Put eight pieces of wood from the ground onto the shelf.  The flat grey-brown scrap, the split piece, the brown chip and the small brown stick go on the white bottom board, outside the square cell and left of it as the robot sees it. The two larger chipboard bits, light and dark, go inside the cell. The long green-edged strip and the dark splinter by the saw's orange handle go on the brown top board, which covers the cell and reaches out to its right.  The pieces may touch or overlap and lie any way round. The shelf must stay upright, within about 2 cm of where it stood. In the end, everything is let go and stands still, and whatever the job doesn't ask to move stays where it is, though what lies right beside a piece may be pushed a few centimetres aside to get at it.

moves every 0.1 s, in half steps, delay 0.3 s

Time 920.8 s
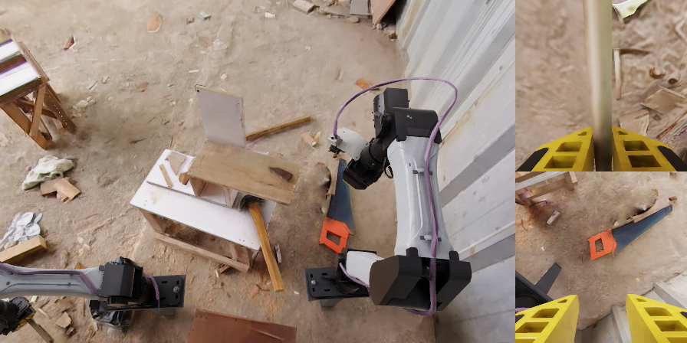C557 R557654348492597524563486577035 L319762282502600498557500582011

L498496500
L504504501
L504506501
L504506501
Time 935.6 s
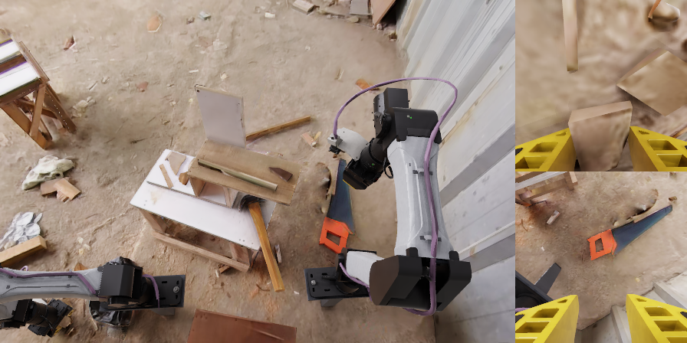C557 R557654348492597524563486577035 L338779282500600499544501590037

L500490500
L500480500500500498490
L498460500
L496440499
L491410498
L485388497
L485396499
L489412498498502502490
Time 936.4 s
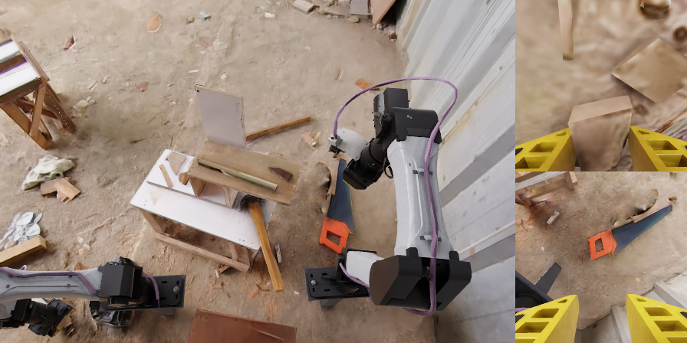C557 R557654348492597524563486577035 L339774282502600499544500590037

L502448500
L513472501
L513484501
L506484501
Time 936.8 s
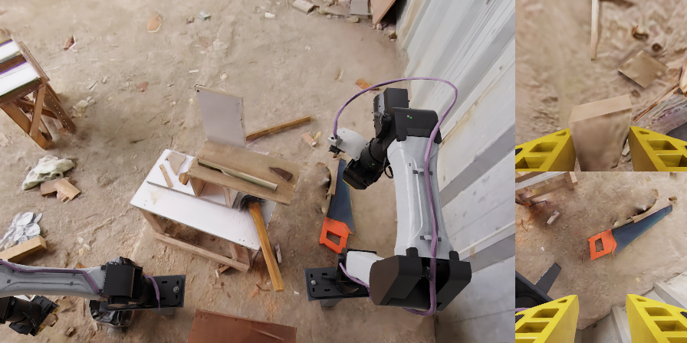C557 R557654348492597524563486577035 L334761282498600499544502590037

L502484500
L502484500
L500484500
L496486499
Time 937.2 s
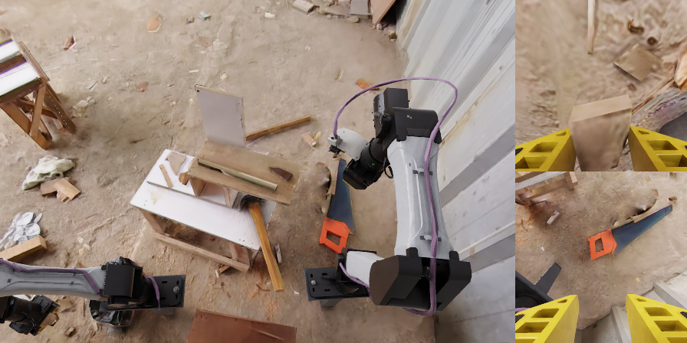C557 R557654348492597524563486577035 L336761282500600499544501590037

L496492499
hold
hold
hold
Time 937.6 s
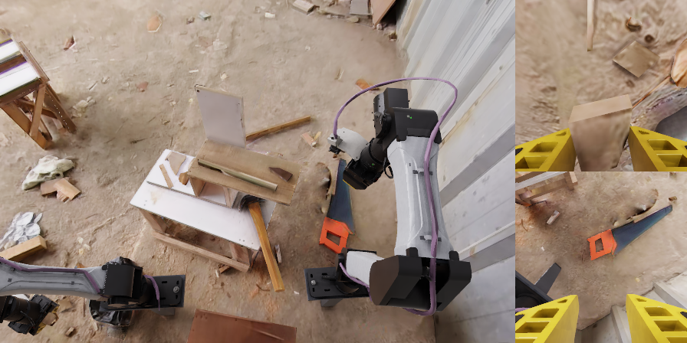C557 R557654348492597524563486577035 L336759282500600499544501590037

L507480503501500496490
L513458503501500494490
L513410511501504496490
L510374518500506500490
L512362542497520507490
